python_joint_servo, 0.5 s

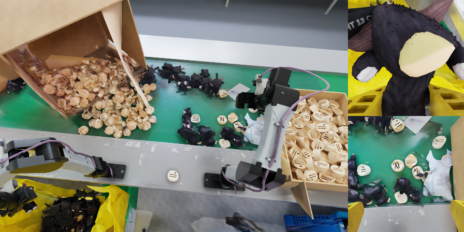R joints -14 77 97 -82 -5 -11, 276 -350 308, 47 -2 -88, -2 -100 1, 94. L joints 125 100 76 -68 0 72, -176 553 98, 1 -2 -100, 79 -61 2, 39. Camera -164 -44 939, 48 3 -88, 9 -100 2
right.servo_j([-0.238, 1.343, 1.697, -1.439, -0.094, -0.194])
right.gripper.move(0.094)
left.servo_j([2.174, 1.744, 1.331, -1.180, -0.001, 1.262])
left.gripper.move(0.039)

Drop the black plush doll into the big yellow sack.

left.servo_j([2.355, 2.088, 1.232, -0.724, -0.003, 1.405])
left.gripper.move(0.000)
